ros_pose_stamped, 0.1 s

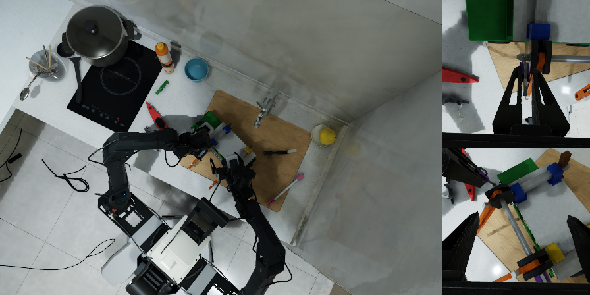R 367 98 216, 38 75 -54, 83 -54 -17, 92. L 353 207 198, 39 -6 -92, -9 -100 3, 10. Camera 237 8 1458, 12 10 -99, 65 -76 1
right_pose: {position: {x: 0.3666, y: 0.0976, z: 0.2157}, orientation: {x: -0.789, y: -0.384, z: -0.381, w: 0.290}}
right_gripper: {position: 0.0923}
left_pose: {position: {x: 0.3526, y: 0.2065, z: 0.1979}, orientation: {x: 0.979, y: -0.042, z: 0.200, w: 0.022}}
left_gripper: {position: 0.0096}

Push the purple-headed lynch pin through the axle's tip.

right_pose: {position: {x: 0.3667, y: 0.0975, z: 0.2159}, orientation: {x: -0.789, y: -0.384, z: -0.381, w: 0.290}}
right_gripper: {position: 0.0930}
left_pose: {position: {x: 0.3579, y: 0.2052, z: 0.1809}, orientation: {x: 0.980, y: -0.037, z: 0.196, w: 0.016}}
left_gripper: {position: 0.0000}
